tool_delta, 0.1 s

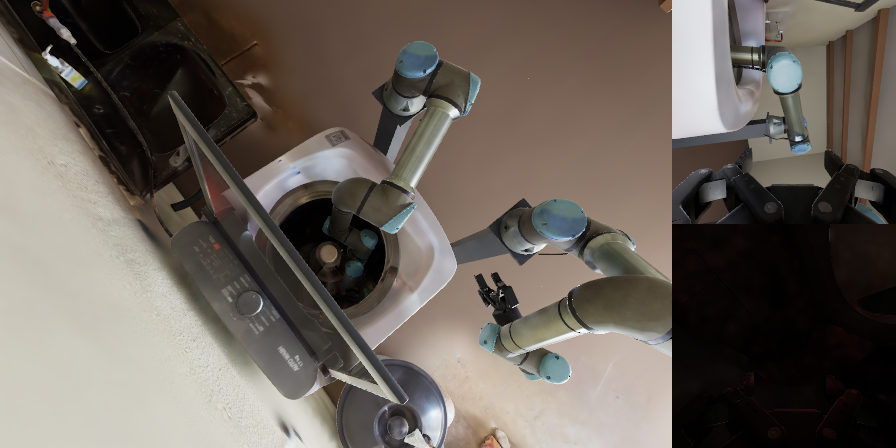R 103 1761 298, 8 76 64, -99 2 11, 87. L 453 1140 57, -43 -5 90, 13 -99 1, 88. Camera 1806, 0 98 18, 100 0 0

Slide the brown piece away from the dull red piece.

R504500505500500500501 L500500500
